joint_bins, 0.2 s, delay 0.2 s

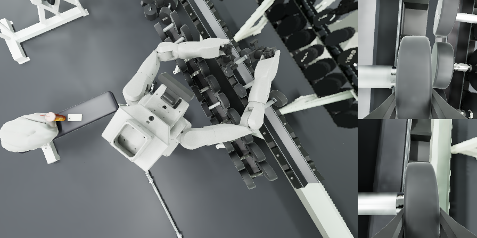R joints -84 -42 75 67 -21 -32 60, 822 -209 870, 42 41 -81, 90 -31 31, 34. L joints 72 18 -65 -82 -6 35 76, 662 -130 817, 16 -44 -88, -91 29 -31, 34. Torso joints -591. Base. Camera -19 -115 1708, 10 4 -99, 62 -79 4

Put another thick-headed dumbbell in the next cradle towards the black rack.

126 128 123 128 128 127 125 161 130 128 133 128 127 131 122 160 128 128 128 128
